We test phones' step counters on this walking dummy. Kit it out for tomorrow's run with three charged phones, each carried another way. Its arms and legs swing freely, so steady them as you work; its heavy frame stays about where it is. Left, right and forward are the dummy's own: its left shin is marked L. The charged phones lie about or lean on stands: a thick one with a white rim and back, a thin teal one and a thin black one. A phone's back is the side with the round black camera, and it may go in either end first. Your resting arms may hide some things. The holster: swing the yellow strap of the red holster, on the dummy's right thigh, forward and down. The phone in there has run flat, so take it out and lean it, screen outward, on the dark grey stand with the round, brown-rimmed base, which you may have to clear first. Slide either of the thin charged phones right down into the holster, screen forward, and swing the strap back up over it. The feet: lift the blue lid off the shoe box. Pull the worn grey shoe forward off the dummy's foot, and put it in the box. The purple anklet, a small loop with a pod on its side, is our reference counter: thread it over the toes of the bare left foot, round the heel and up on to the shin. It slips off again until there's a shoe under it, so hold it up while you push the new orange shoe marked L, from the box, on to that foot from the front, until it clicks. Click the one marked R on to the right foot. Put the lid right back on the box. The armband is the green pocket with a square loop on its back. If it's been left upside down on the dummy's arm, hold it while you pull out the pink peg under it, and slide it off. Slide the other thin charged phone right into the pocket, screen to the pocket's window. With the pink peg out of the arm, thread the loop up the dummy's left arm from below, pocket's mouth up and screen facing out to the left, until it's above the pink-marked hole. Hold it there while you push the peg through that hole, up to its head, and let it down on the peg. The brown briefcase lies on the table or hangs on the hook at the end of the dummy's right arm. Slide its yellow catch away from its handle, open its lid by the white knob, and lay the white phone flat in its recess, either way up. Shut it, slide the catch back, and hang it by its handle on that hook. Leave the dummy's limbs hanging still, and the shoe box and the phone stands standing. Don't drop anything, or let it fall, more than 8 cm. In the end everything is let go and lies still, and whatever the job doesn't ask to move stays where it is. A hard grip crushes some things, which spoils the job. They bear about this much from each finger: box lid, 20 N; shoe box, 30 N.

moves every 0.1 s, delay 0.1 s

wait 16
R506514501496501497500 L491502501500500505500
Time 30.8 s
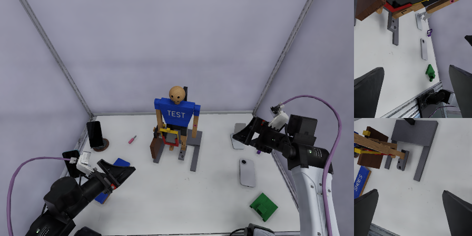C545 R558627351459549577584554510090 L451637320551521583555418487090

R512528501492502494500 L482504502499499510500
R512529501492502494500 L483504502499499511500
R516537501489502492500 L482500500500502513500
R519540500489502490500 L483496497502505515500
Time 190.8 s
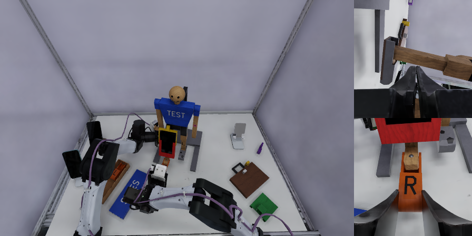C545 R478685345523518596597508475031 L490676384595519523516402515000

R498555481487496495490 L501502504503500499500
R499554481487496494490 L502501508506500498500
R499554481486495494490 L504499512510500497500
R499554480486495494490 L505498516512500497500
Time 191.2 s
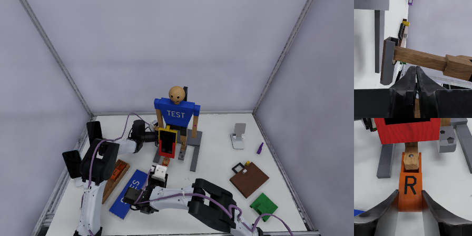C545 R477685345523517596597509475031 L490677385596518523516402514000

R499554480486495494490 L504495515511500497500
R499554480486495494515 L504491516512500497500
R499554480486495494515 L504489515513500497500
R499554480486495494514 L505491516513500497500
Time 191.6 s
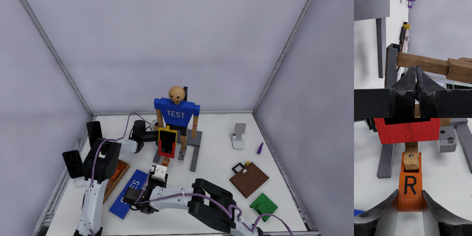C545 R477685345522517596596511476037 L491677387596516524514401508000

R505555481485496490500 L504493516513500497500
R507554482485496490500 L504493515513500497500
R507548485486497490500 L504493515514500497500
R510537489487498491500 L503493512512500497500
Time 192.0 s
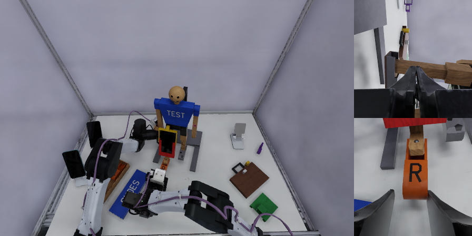C545 R474691342519520596597512478046 L491677390596513525513401502000

R514525495491500490500 L503493510510500498500
R522512503495502488500 L502494507508500498500
R524502507499503488500 L502494506507500499500
R522499507500503488500 L502495506507500499500
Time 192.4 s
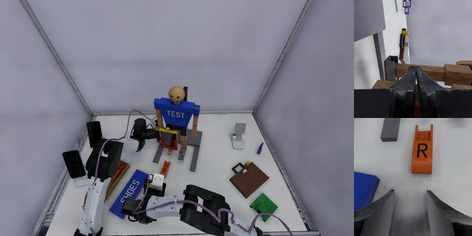C545 R471700337515530594598511481045 L492676391596511526512401498000

R517497504501502489500 L502496506506500499500
R511496501501500492500 L501496505506500499500
R506495500502500494500 L501498503504500499500
R503495500502500496500
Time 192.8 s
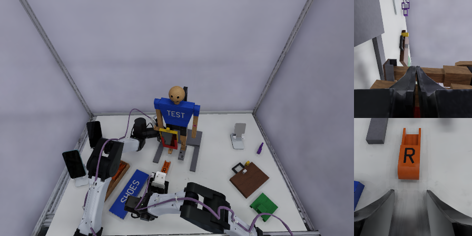C545 R476700339519530593598504479045 L492675393596509526511401494000

R501494501502500497500
R499495501
R497495501
R496496501
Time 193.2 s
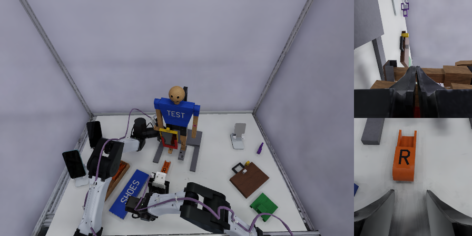C545 R478700339520529594598501479045 L492675393596508526511401492000

R495497501
R496498500
R497499500
hold
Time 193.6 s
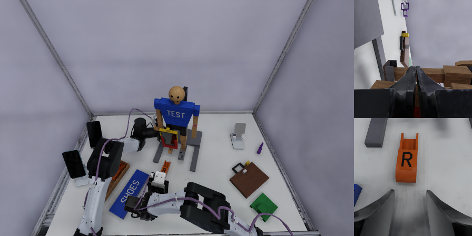C545 R477699339520528594598502479045 L492675393596508526511401492000

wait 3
R499500505496501501505
R497499509493502502505
R498500515490503502500
R501504518487504501500
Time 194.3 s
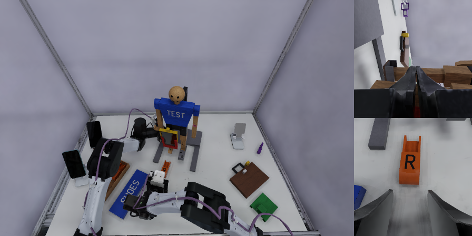C545 R475697341520529594598503478049 L492675393596508526511401492000

R504509513488503500500
R505513509490501499500
R505515504492499499500
R504514504493499499500
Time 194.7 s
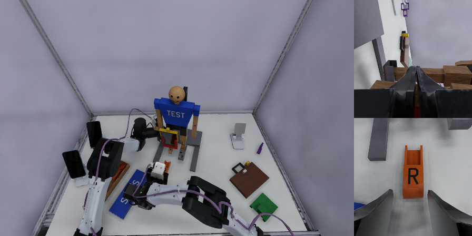C545 R476696346523534591597502475050 L492675393596508526511401492000

R504514506494500501500
R505514507495500501500
R505515507495500501500
R505516507496499501500
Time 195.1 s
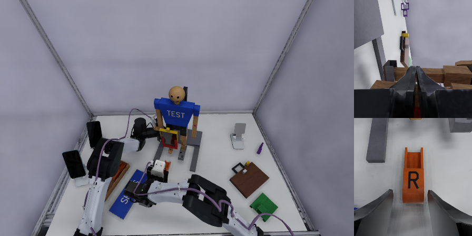C545 R476697348524535591597500475050 L492675393596508526511401492000

R504515504496499502500
R503513502496499502500
R500510501496500503500
R500509500496500503500
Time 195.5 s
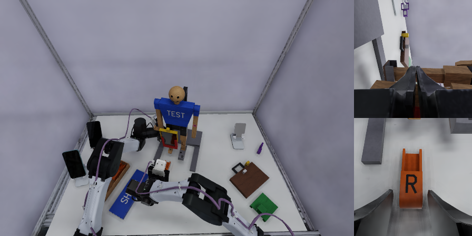C545 R477699349524535591597499475050 L492675393596508526511401492000

R500509500496500503500
R500508500496500503500
R501507500497500502500
R501506500
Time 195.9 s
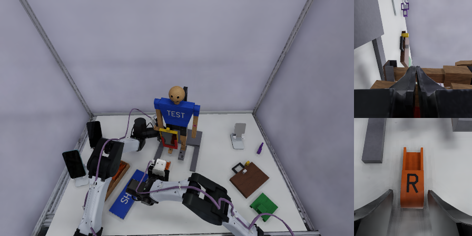C545 R477699349523537590597500475050 L492675393596508526511401492000

R501504499
R501502499499500500460
R501501499500500500460
R501501499500500500462
